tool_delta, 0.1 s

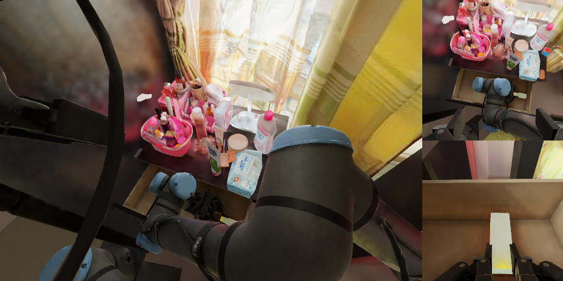R -24 794 184, 72 64 -28, -36 0 -93, 25. L -176 184 151, 9 91 42, 98 0 -20, 88. Camera 696, -8 81 59, 100 10 0

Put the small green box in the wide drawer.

R497500502500500500523 L500500500500500500500
